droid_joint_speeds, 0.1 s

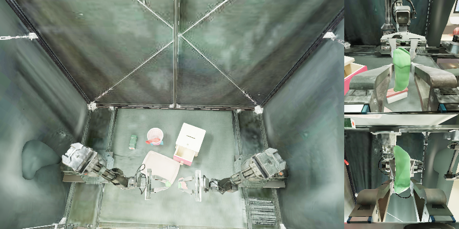R joints 27 11 54 30 -67 -13, -108 -36 170, 1 100 -2, -100 1 0, 29. L joints -28 10 54 -31 -68 13, -105 34 180, 2 -100 -1, -100 -2 1, 26. Camera -221 -1 1237, 44 1 -90, 3 -100 0

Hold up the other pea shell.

[0.01, 0.01, 0.00, 0.00, -0.02, 0.00, 0.76, 0.00, 0.01, 0.00, 0.01, 0.00, -0.01, 0.75]
